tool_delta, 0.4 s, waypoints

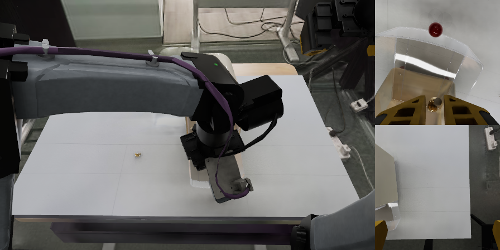R 256 245 394, 2 89 46, 100 -1 -3, 93. L 42 451 317, 3 96 28, -94 12 -31, 12. Camera 559, -1 74 67, 100 1 0

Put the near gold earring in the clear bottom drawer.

R500500500 L503489544496497530488
